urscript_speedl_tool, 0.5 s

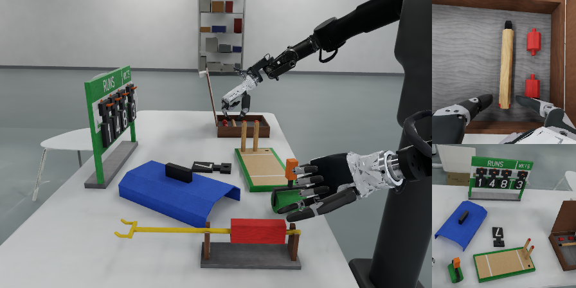R 71 336 1151, -3 91 -41, -99 -7 -8, 25, tips -1 105 196, -2 162 205, -11 117 143, -31 122 144, -48 130 145. L 121 287 444, -82 52 -23, 1 42 91, 67, tips 26 86 198, 27 178 208, 31 119 145, 49 121 142, 66 128 140. Camera 370, 1 36 93, 100 -1 0

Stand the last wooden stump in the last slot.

speedl(in_tool([-0.007, 0.005, 0.016, 0.00, 0.00, -0.02]), a=5) # right
rq_move(203) # right
set_thumb([0.000, 0.000, 0.000]) # right
set_index([0.000, -0.002, -0.001]) # right
set_middle([0.000, 0.000, 0.000]) # right
set_ring([0.000, 0.000, 0.000]) # right
set_little([0.000, 0.000, 0.000]) # right
speedl(in_tool([0.000, 0.000, 0.000, 0.00, 0.00, 0.00]), a=5) # left
rq_move(63) # left
set_thumb([0.000, 0.000, 0.000]) # left
set_index([0.000, 0.000, 0.000]) # left
set_middle([0.000, 0.000, 0.000]) # left
set_ring([0.000, 0.000, 0.000]) # left
set_little([0.000, 0.000, 0.000]) # left
